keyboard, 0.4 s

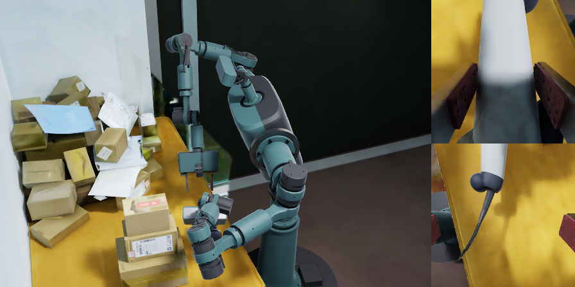R -62 1192 1435, 5 89 -45, -100 1 -9, 86. L -40 1260 1303, -2 87 50, 100 1 1, 39. Base. Head 0 72. Camera 1350, 0 56 83, 100 0 0

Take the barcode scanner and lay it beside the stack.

L> d33 f31 s59 k1 e3 l1 x39
